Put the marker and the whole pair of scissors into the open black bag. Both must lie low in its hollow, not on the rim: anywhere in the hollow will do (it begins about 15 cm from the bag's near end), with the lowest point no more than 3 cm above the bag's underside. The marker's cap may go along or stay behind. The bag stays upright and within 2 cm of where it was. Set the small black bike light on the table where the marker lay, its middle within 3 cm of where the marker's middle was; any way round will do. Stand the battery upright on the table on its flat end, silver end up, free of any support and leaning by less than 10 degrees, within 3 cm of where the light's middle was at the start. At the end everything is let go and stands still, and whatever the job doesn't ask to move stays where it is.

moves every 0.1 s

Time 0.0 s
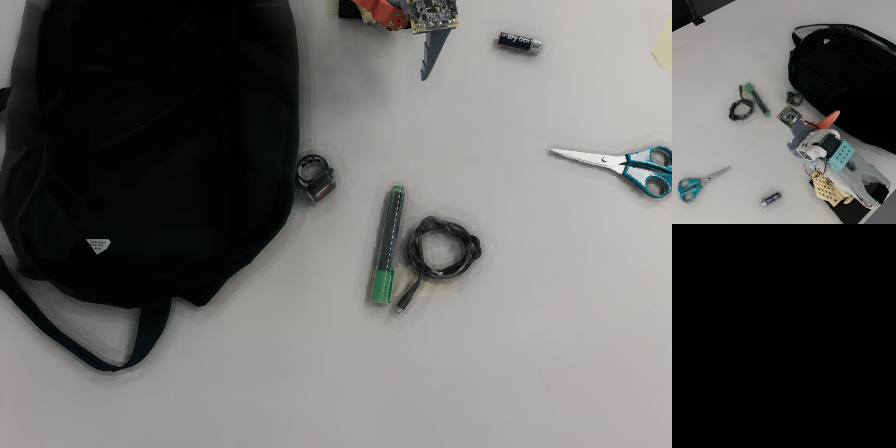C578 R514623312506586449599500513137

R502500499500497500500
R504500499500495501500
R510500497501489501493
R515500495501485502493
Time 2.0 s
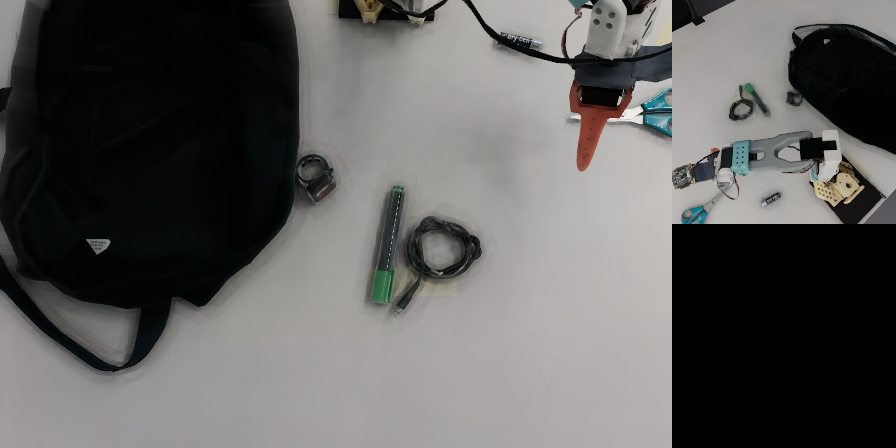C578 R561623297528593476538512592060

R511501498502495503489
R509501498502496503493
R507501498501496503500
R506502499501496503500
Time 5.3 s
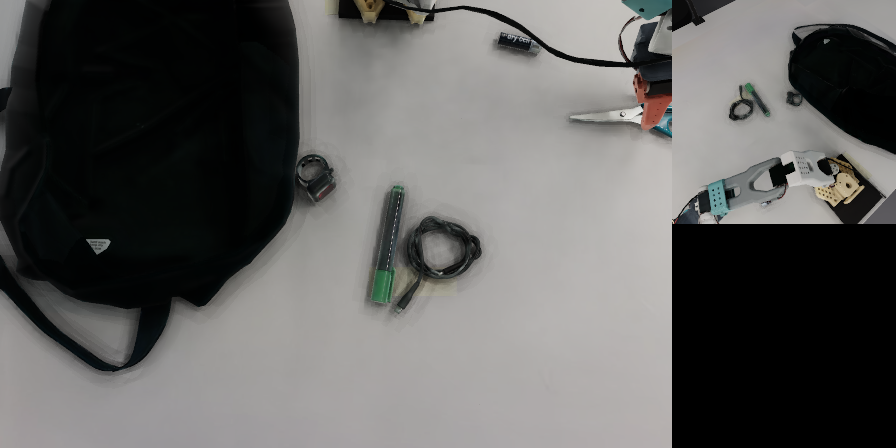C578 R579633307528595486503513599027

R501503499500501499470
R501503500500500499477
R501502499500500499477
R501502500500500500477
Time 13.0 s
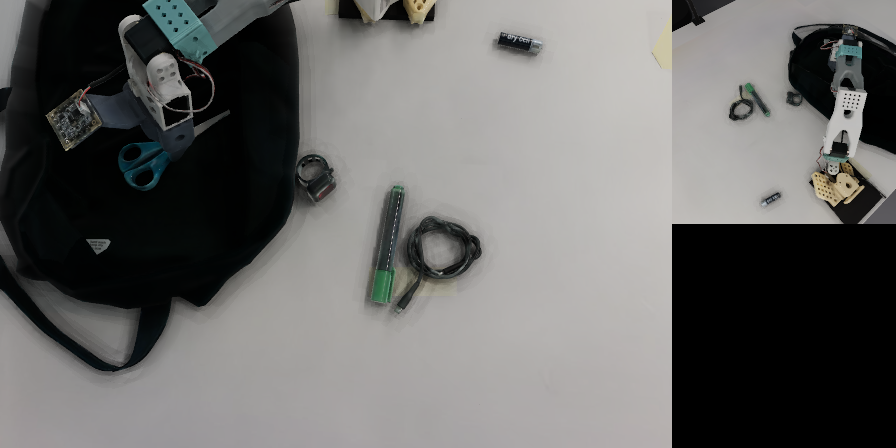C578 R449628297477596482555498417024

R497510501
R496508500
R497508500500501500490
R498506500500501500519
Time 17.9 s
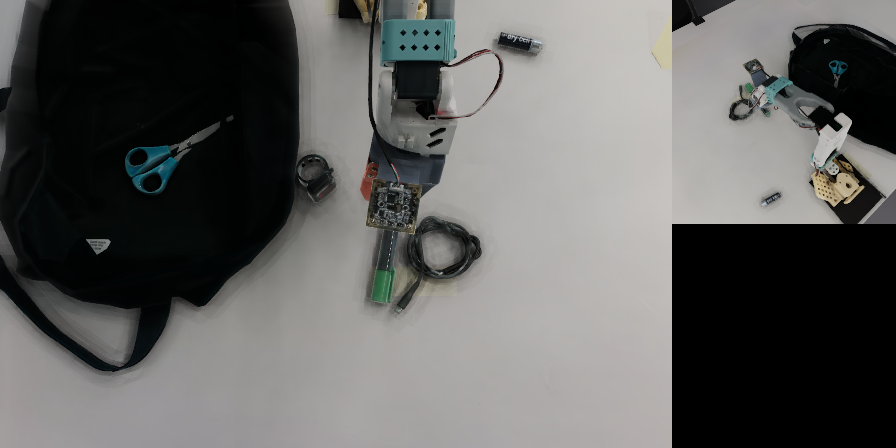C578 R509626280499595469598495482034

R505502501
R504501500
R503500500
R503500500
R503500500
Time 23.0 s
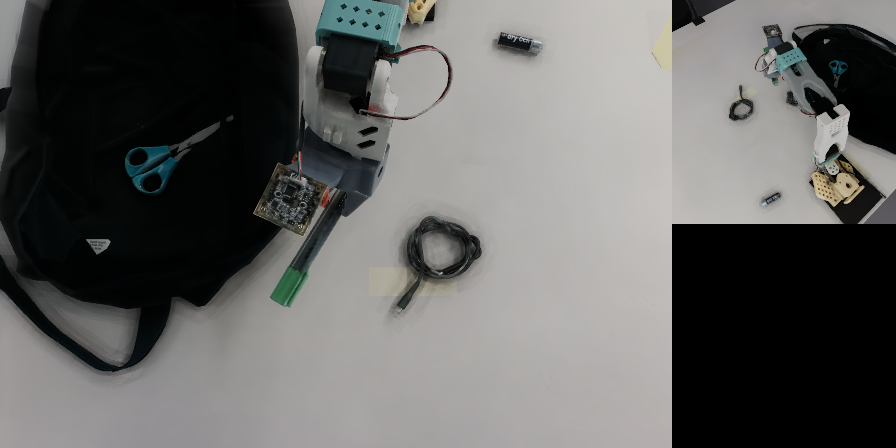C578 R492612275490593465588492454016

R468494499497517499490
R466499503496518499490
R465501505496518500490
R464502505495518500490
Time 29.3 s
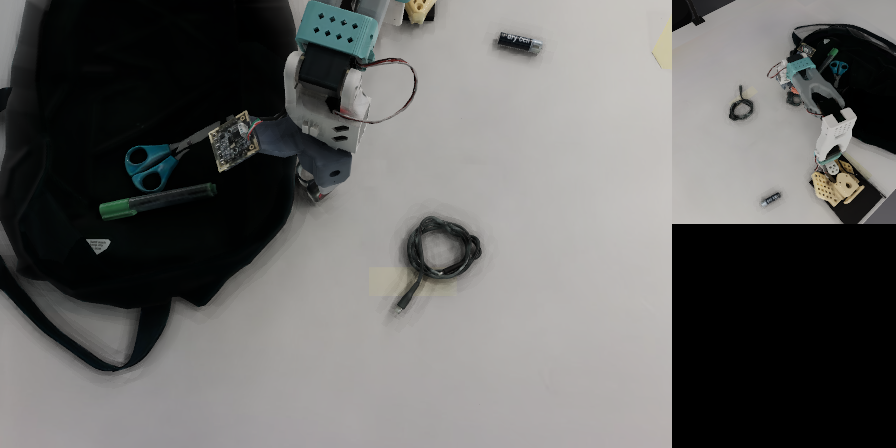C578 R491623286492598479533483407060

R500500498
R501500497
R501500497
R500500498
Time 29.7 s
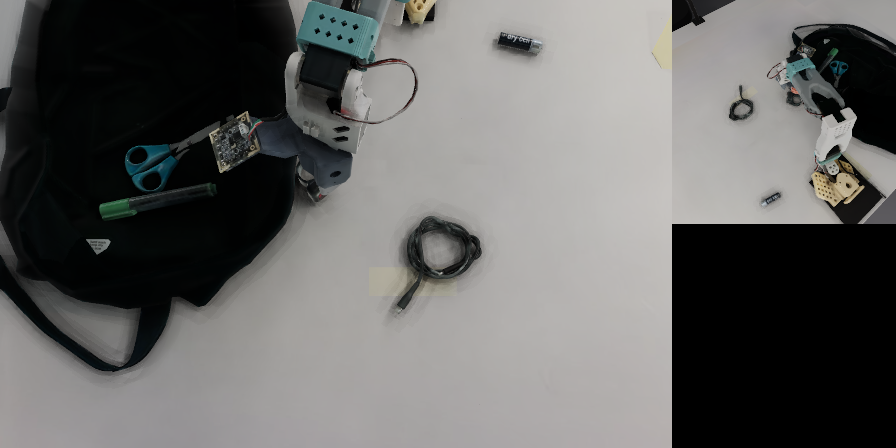C578 R491623285492597479533482407060

hold
hold
hold
hold
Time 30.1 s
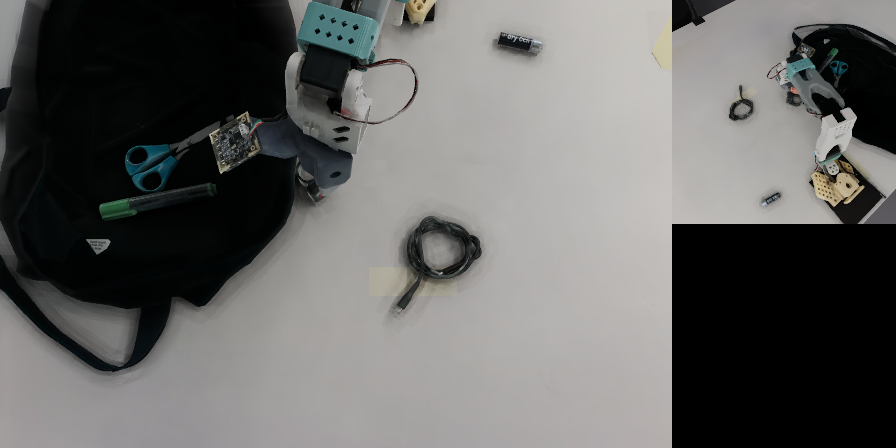C578 R491623285492597478533482407060

R500502499
R500504500
R499510500500500500500
R498515500
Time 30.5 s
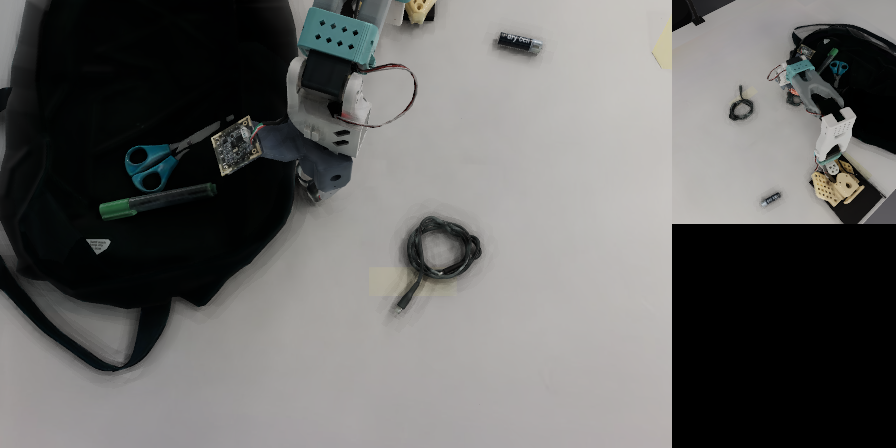C578 R491625285492597477534481408060

R498516502500501500500
R497516503
R497513503501502500500
R497510504
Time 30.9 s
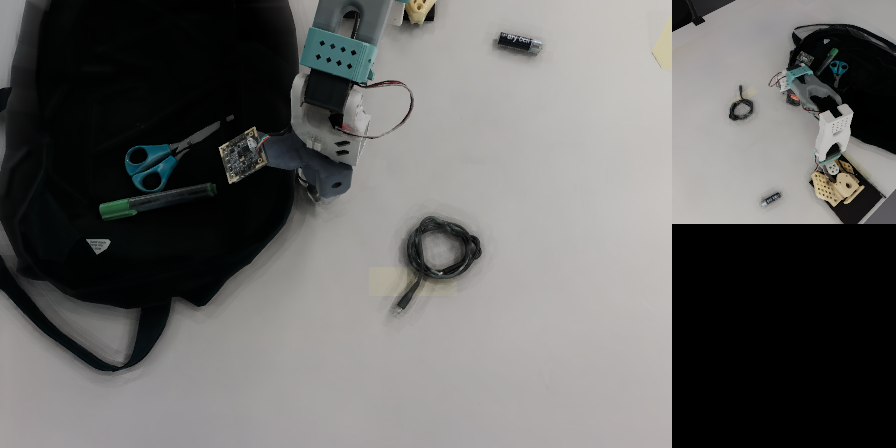C578 R491631285492597477534481408060

R498506503500501500495
R498504504501502500495
R497502502500502500460
R497501501500502500460
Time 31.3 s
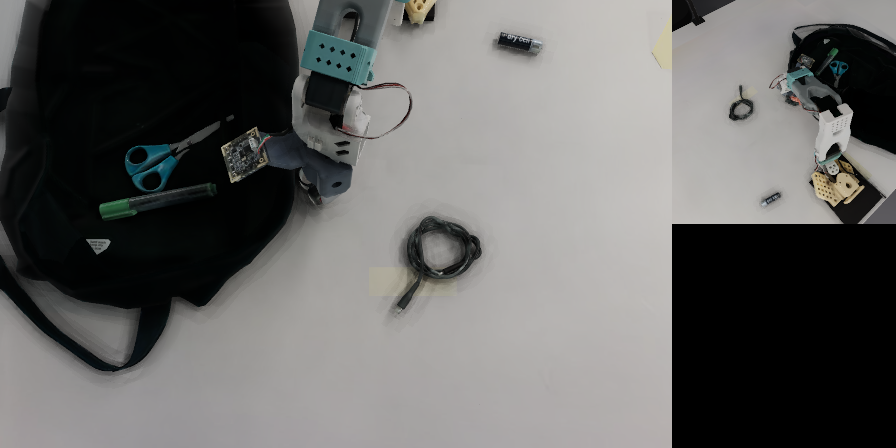C578 R491632285492597477533481408048

R498500501500501500460
R498500502501501500460
R498500501500501500460
R498497501
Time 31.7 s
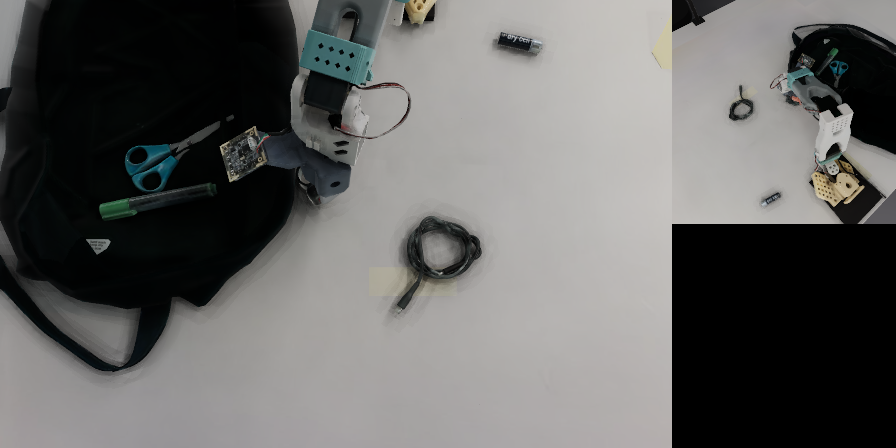C578 R490632286491597477533481408048

R499493501
R499488501
R500483501
R500484501
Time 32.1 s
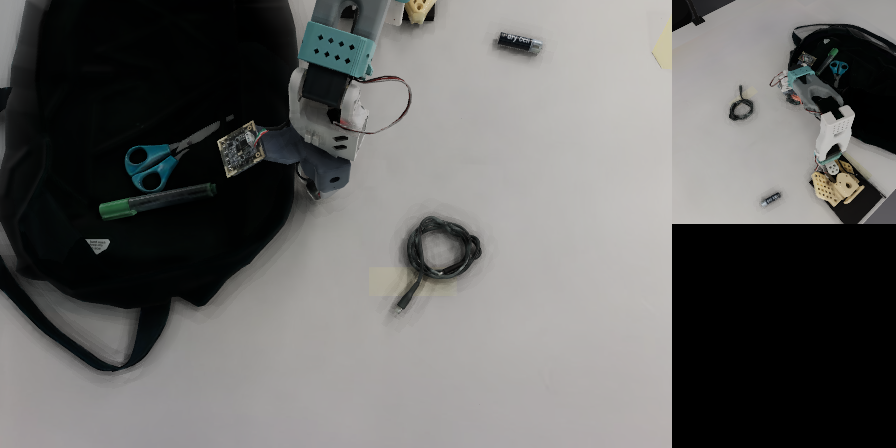C578 R490629286492597478532482407048

R499486500
R500492501
R500496501
R500497502
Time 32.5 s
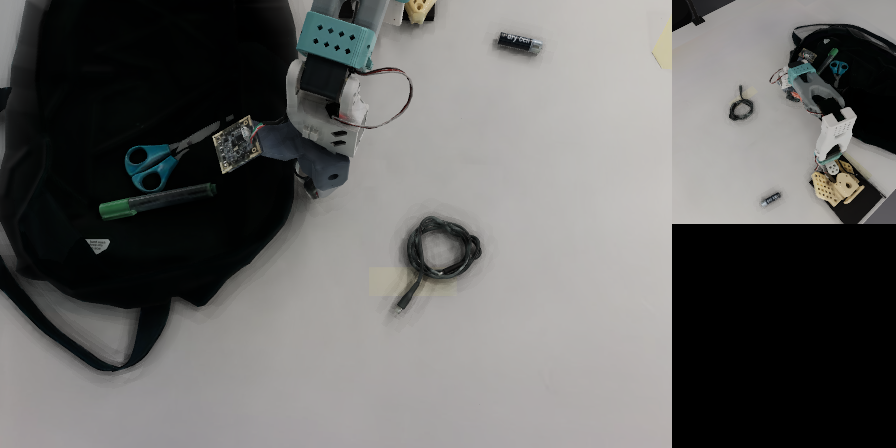C578 R490627286491597477532481407048

R500497502
R500498502
R501498501
hold
hold
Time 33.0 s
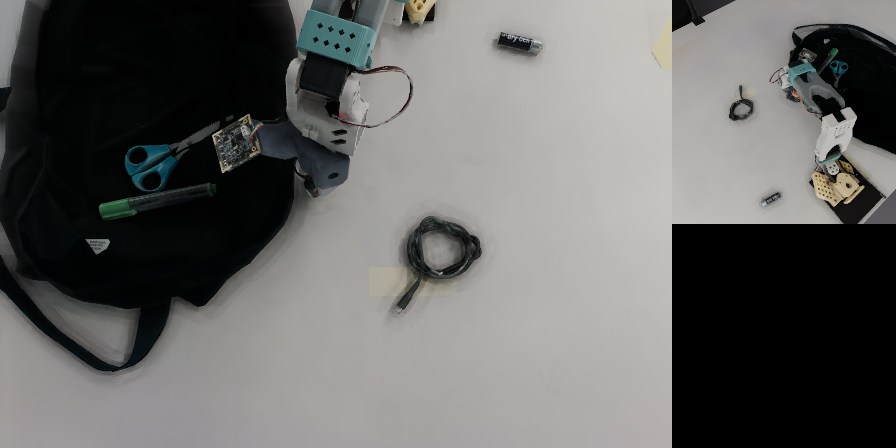C578 R490627286492597478532482407048

hold
hold
R502500497
R506501495500499499490
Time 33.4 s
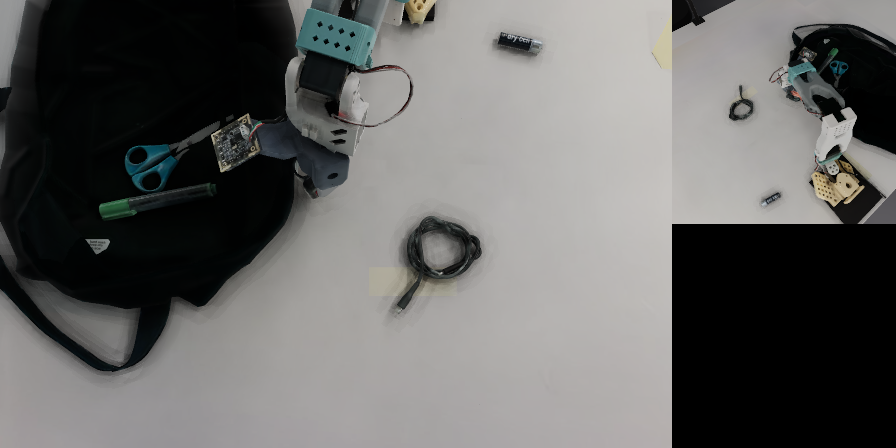C578 R490626285491597477532480407048

R513502488500498498490
R519504482501497498490
R524506478501496497490
R525507479501497497490
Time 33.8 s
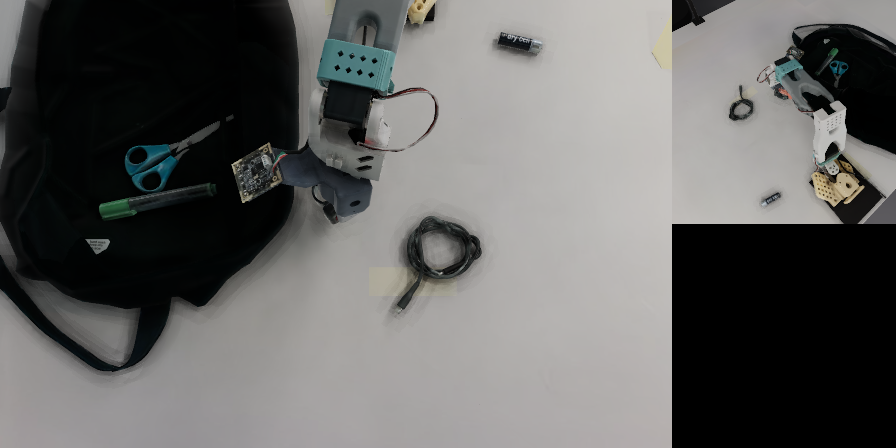C578 R497626278494597475533478408048

R517505487501498498490
R514505489
R514505487501499498490
R516506488
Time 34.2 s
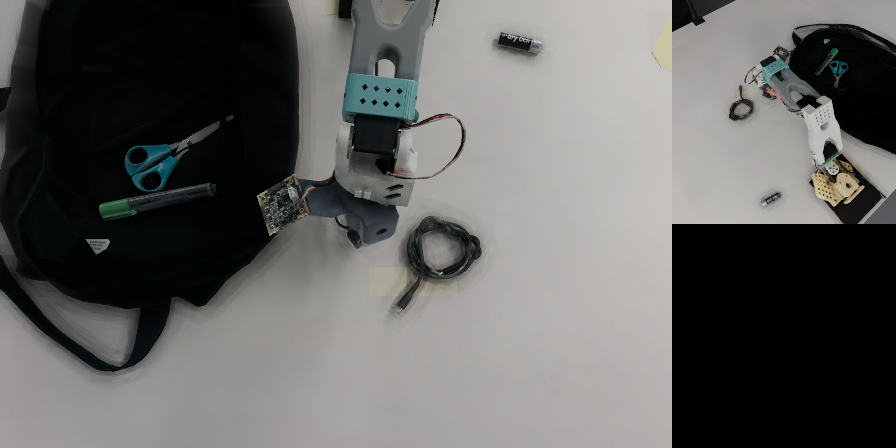C578 R502627272496597475534477409048

R511506494
R508506495
R508507495
R508508496
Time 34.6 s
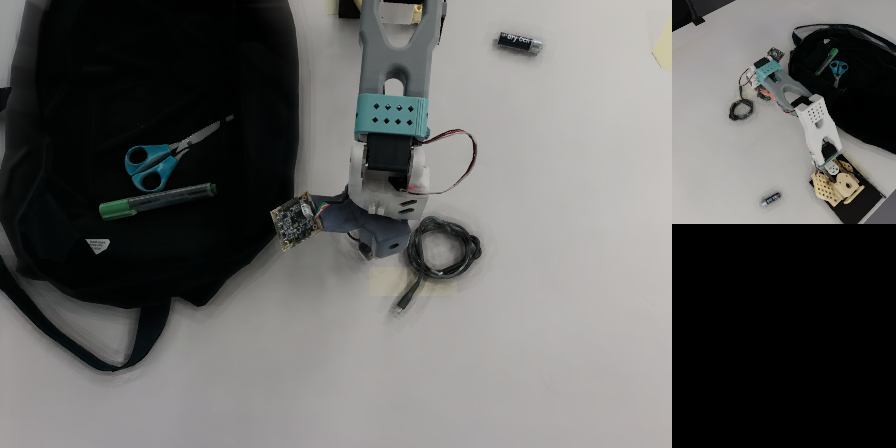C578 R504629270497597475534477409048

R506507498
R504507500502500499490
R504508500
R504508500
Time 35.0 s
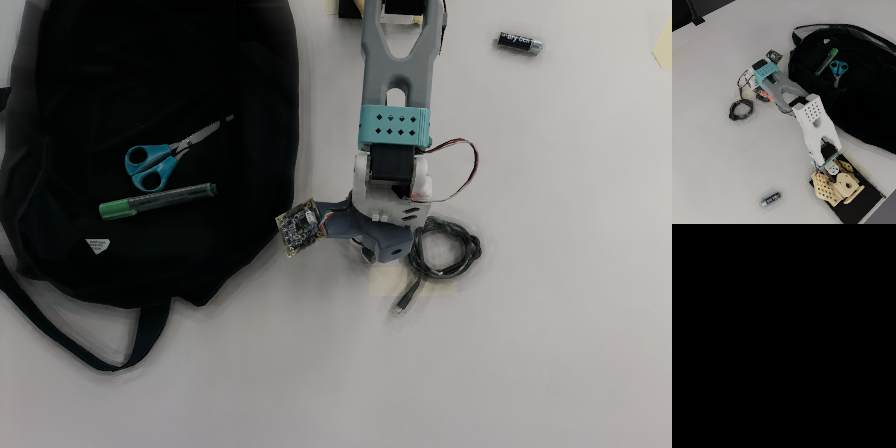C578 R505631269498597477534479408048

R503507500
R503506500
R503505500500499500514
R502503498499499500510
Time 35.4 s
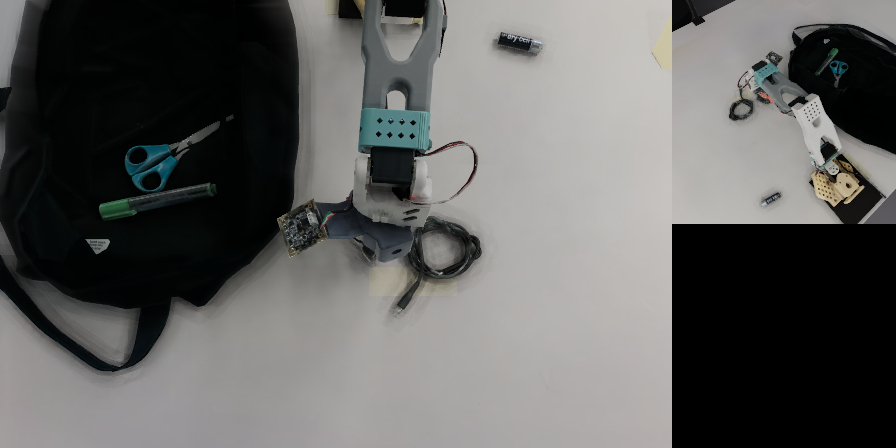C578 R505632270498598478534480408052

R502502497498500500508
R503502497
R503502498
R502503498
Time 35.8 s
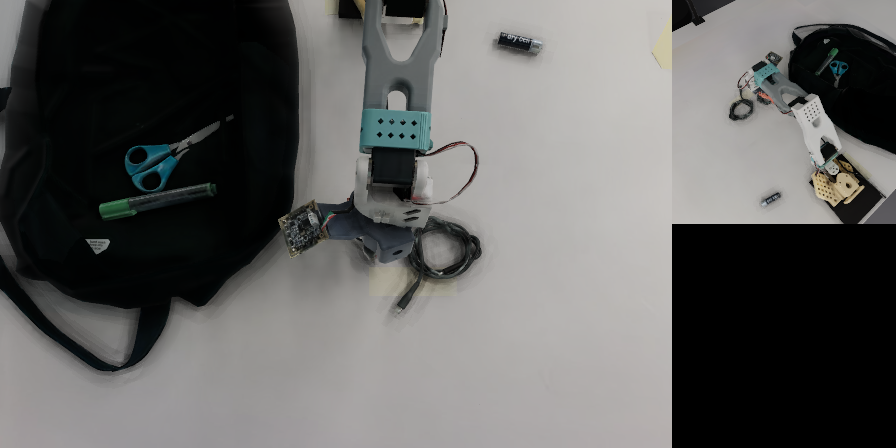C578 R505632270498597477534479408056

R501502499
R502501499
hold
hold
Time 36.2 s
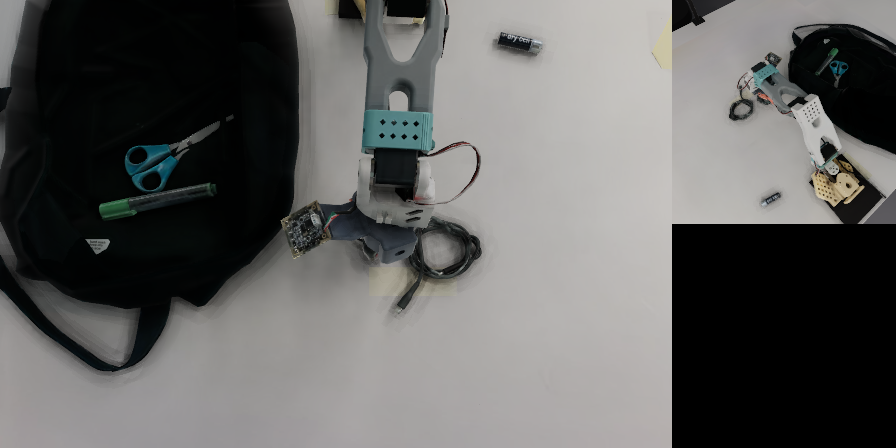C578 R506632269498597477534479408056

hold
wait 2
R500498500
R500495499
R502488500501498500500
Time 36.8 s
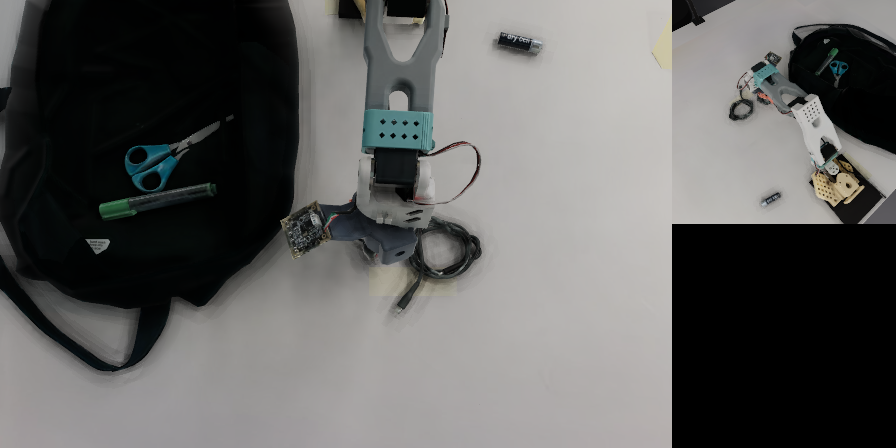C578 R506631269498597475534478409056

R503483502502498500500
R508484511505496500500
R512486517507494500500
R517491525509491500496
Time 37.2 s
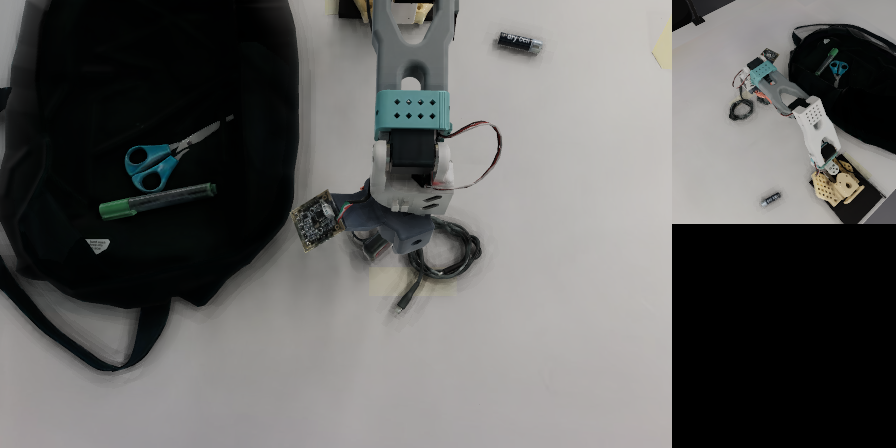C578 R510626272499598480538482409056

R520497531511489500500
R521499532511487501494
R521498530509486501500
R521498530510485501494
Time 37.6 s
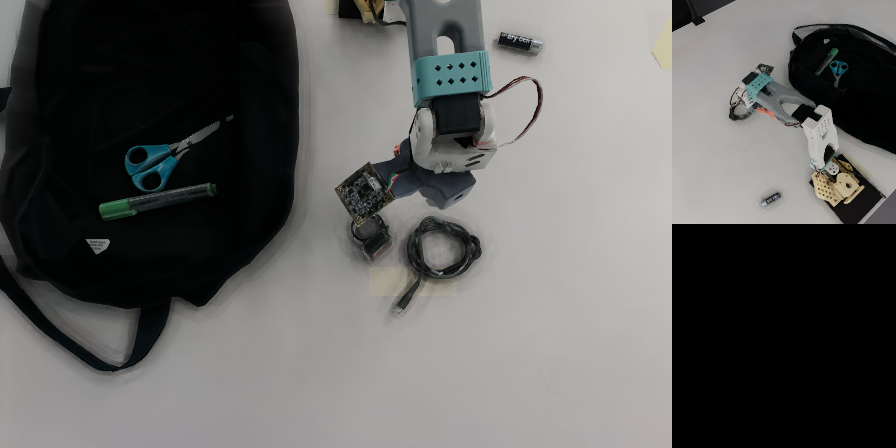C578 R518626285500600495553495415050

R520498530510484501500
R520498531510483502495
R519498532511482503500
R518498531510481503495
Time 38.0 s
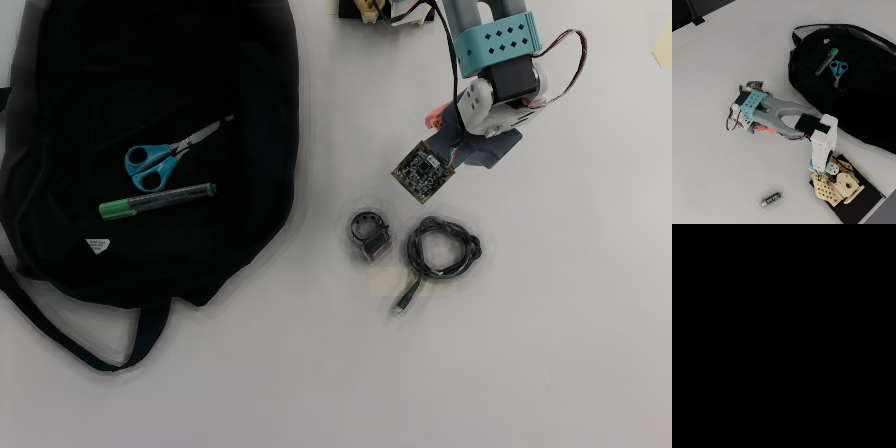C578 R527626295498600505571505430045

R517499530510481503500
R516498529510481504495
R515498528509481504500
R514498526508480504500
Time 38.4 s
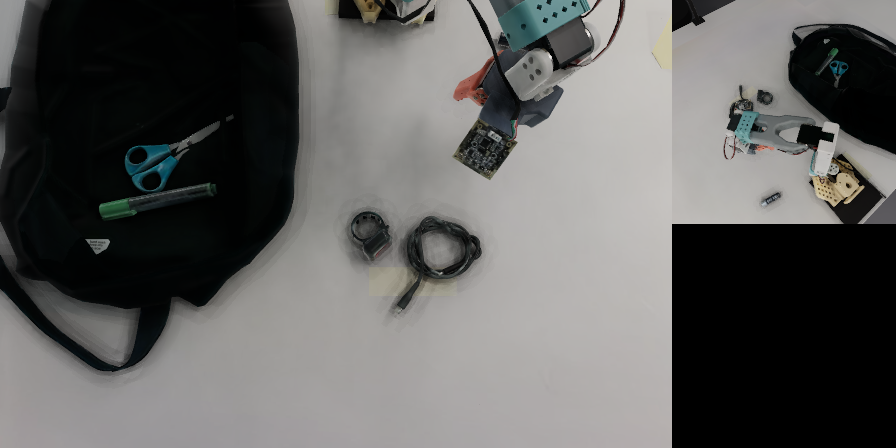C578 R534626306492599513586514451040

R513498525509480505500
R512498524508480506495
R512499524507480506495
R511499523507480506495
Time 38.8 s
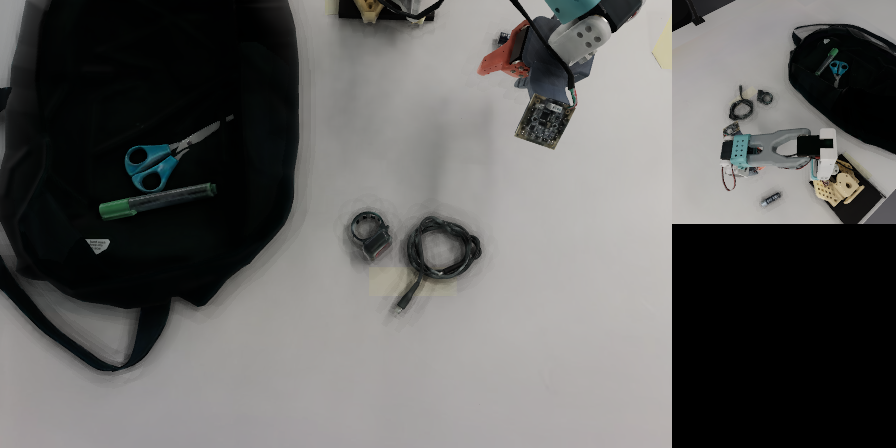C578 R540626315482597517595522477036

R510499523507480507500
R510498520506481506500
R509498518505483506500
R507498514504487505500
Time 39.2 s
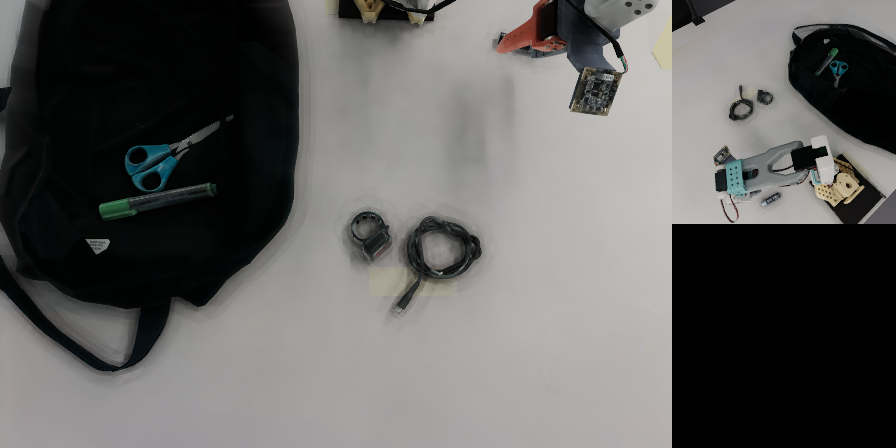C578 R545626322472595517596528501034

R504498511504489505500
R503498509503491505500
R502498509503492505500
R501499508503493504500
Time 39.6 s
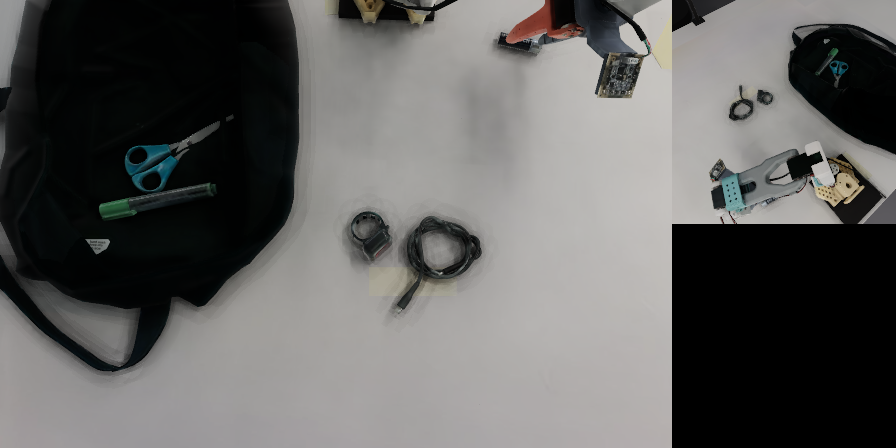C578 R547626325467593516594531513034

R501499506502494504500
R501498506502494504495
R501498507502494504495
R500498505510475500500
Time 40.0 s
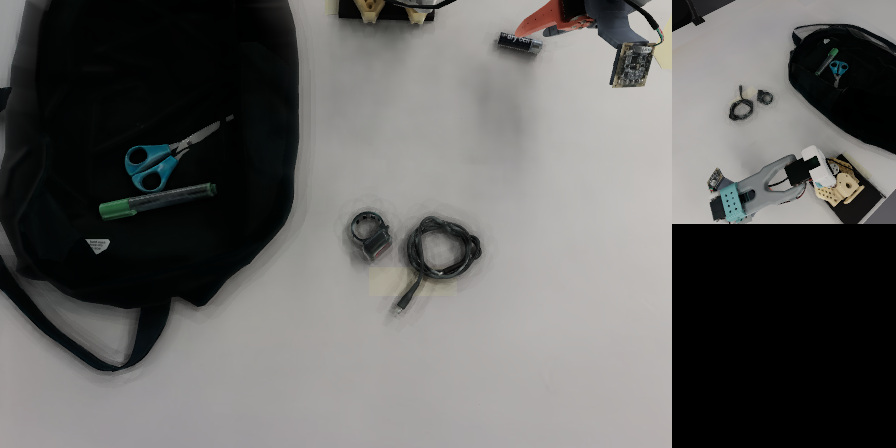C578 R549626327465592514591531526030

R498498503518457497500
R497498501520453496500
R497497501520454495500
R497497501520454495500
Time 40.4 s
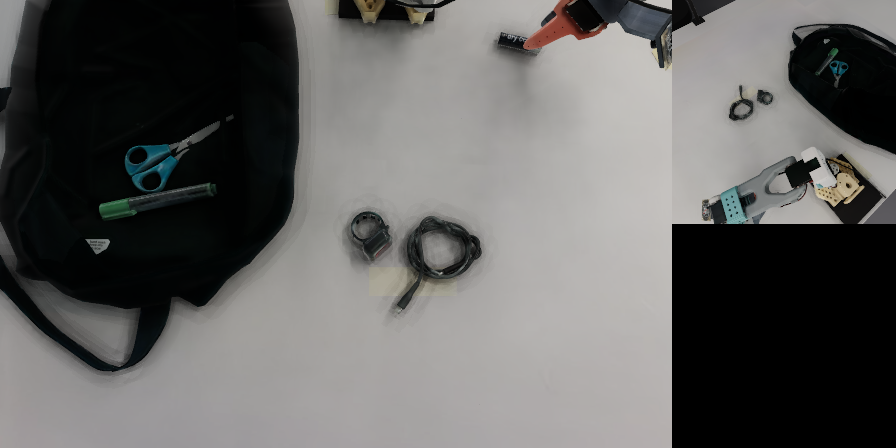C578 R549626327464592514554509584029

R496498502520453496500
R496498502512474499500
R497498501504493501500
R497497501
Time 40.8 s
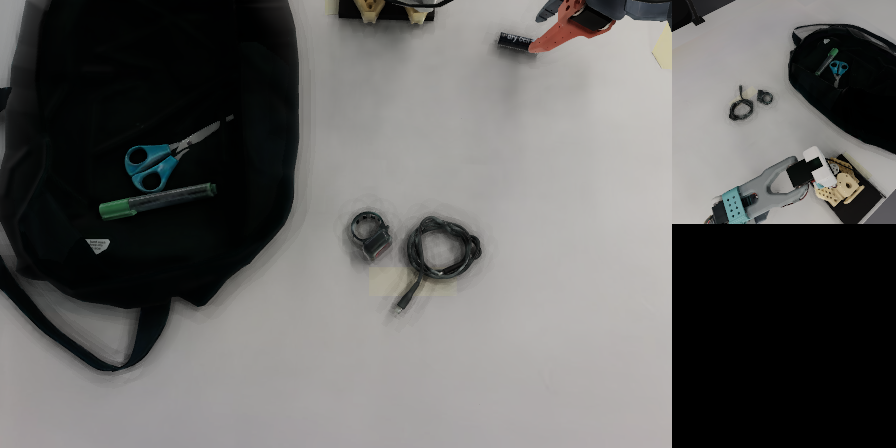C578 R549626328463592514525496597029

R497497501
R497498501
R497498501
R497498501
